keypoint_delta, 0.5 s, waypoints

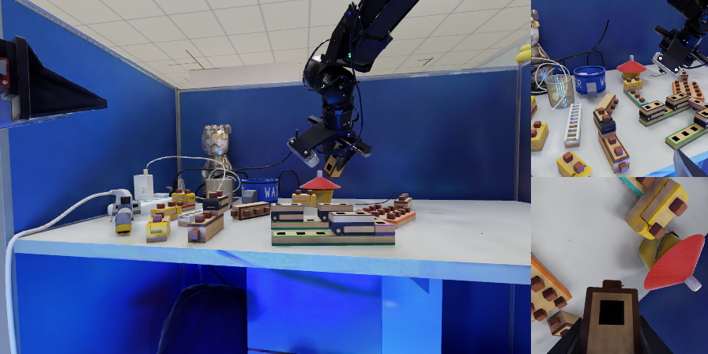R 156 -8 552, 13 77 63, -48 -51 71, 32. L -211 -68 273, 54 -1 84, 84 0 -54, 88. Camera 124, 0 4 100, 100 1 0

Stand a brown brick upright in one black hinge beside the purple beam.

R489499470493497505477535460 L500500500500500500500500500
